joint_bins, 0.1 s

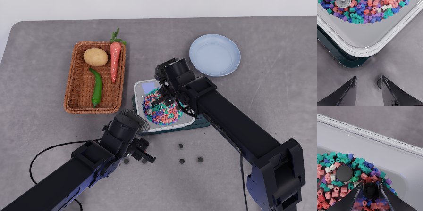R joints 27 130 107 -35 1 0, 503 -44 65, 46 23 -86, 46 -89 1, 15. L joints -34 98 62 -21 0 1, 339 61 77, 42 -31 -85, -60 -80 0, 24. Camera 143 4 774, 40 -1 -92, -4 -100 0

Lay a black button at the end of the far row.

128 126 131 123 128 127 0 132 131 141 120 131 132 67
